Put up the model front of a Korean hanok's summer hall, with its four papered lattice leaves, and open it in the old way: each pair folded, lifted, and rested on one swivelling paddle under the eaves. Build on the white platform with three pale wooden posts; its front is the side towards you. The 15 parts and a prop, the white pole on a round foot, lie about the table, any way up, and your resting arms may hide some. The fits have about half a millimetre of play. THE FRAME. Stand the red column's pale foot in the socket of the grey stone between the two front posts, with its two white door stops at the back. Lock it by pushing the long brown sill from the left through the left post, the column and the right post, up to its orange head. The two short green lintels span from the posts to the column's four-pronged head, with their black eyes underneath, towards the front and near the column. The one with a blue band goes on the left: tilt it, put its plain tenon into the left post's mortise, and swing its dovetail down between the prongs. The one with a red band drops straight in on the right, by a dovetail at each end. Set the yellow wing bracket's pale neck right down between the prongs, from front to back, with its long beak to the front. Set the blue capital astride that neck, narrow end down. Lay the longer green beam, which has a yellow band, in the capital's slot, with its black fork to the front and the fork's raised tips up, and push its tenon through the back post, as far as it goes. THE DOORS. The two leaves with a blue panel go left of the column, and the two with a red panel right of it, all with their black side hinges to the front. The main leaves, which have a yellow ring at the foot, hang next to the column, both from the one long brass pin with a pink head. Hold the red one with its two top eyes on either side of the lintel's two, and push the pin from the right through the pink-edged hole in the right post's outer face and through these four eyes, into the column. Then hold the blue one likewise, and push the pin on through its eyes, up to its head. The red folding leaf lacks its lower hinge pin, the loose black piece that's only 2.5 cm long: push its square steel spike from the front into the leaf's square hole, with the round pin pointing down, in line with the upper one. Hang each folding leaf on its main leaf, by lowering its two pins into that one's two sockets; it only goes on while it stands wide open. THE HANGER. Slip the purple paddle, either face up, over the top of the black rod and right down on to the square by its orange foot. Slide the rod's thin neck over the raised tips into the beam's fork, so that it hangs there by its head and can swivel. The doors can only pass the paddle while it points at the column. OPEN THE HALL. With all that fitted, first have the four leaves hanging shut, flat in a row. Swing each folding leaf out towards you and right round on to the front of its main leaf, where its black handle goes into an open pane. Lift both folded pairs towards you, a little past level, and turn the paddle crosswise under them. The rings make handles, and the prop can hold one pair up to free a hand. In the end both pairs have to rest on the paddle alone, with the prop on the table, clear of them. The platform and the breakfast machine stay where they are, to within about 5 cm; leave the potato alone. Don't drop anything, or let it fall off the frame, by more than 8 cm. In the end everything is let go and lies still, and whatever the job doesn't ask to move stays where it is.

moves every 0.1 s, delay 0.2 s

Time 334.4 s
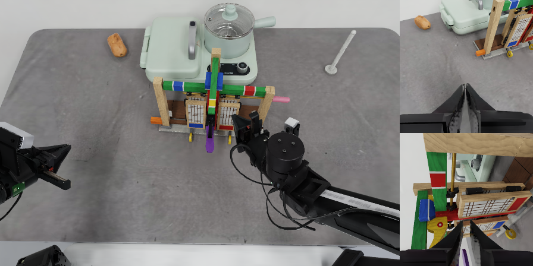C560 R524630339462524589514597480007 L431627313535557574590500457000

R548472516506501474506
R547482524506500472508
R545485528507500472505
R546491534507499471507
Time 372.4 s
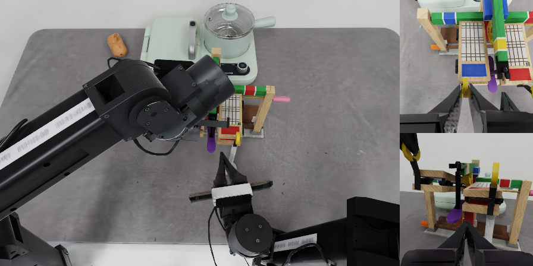C560 R511635315483500599599499517000 L492614320505587549600499490005

R487499501 L503499500
R486500499 L503499500
R486500499 L503499499
R487500501 L503499499
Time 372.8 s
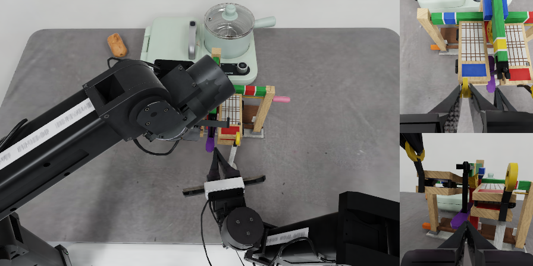C560 R507635317482500598598499518000 L492614320505587549600499490005

R488500503 L503499499
R488499505 L503499500
R489499507 L503499499
R491500510 L503499499
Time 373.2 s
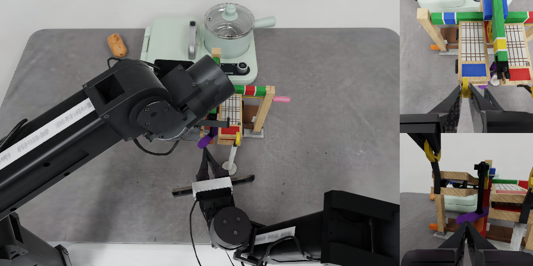C560 R501635317482500598598500518000 L492614320505587549600499490005

R492500511 L503499499
R493500510 L503499500
R494500509 L503499500
R497500505 L503499500
